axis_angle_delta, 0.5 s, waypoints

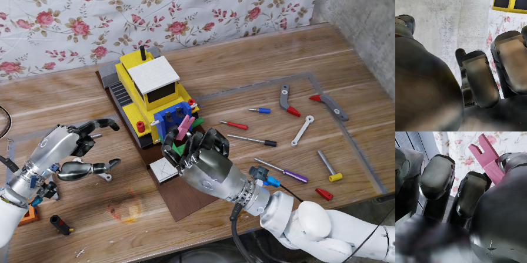R 435 13 332, 94 27 -23, 6 -77 -64, 15, tips 54 -141 239, 54 -168 240, 48 -134 149, 70 -130 139, 78 -143 115. L 483 155 272, 0 -94 -34, 85 -18 50, 59, tips -32 124 243, -33 193 243, -7 147 143, 14 148 139, 24 161 123. Camera 64 92 893, 54 -16 -83, -29 -96 0

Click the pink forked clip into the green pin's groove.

right position: 1.1 -2.2 2.7; rotation: 0.40 -0.90 -0.20 9.4; gripper: 0.0; index: 0.0 0.0 0.0
left position: -1.1 -2.5 0.7; rotation: -0.89 0.43 0.12 13.9; gripper: 5.3; thumb: 0.1 0.2 0.0; index: 0.1 -0.3 0.0
